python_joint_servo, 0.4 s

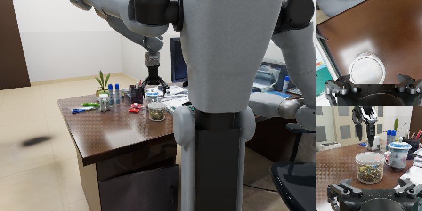R joints -79 70 12 100 2 -2 -46, 372 37 71, 40 88 -26, 91 -41 1, 102. L joints 139 45 -77 -112 17 -20 53, 402 171 120, 6 -4 -100, 3 100 -3, 102. Camera -690 288 498, 93 -12 -36, -13 -99 0
right.servo_j([-1.382, 1.214, 0.206, 1.746, 0.040, -0.028, -0.808])
right.gripper.move(0.102)
left.servo_j([2.426, 0.785, -1.344, -1.960, 0.289, -0.356, 0.920])
left.gripper.move(0.102)

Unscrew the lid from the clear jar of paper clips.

right.servo_j([-1.274, 1.265, 0.148, 1.599, 0.036, 0.032, -0.857])
left.servo_j([2.463, 0.903, -1.357, -1.835, 0.364, -0.592, 0.854])
